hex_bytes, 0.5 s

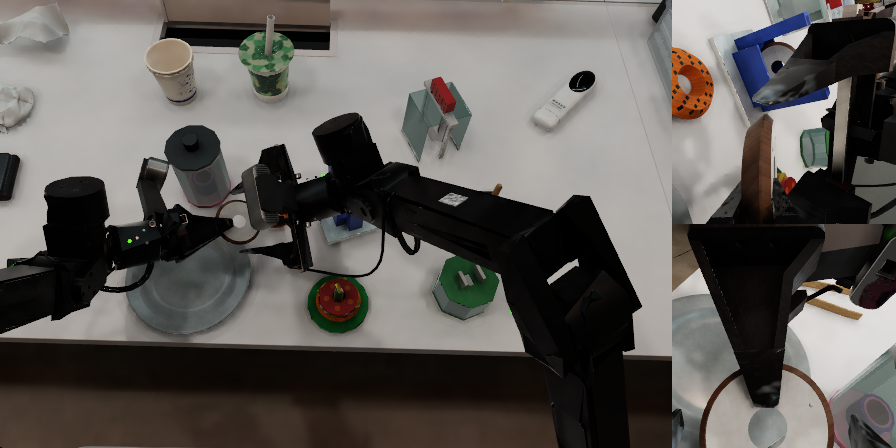R -115 640 344, -91 40 -8, -21 -28 94, 82. L -142 639 333, 86 33 40, 42 -89 -17, 13. Camera 737, 2 88 47, 100 -2 0

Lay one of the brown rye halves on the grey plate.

7FC8018088097F87FD51E800800800800800800EA0
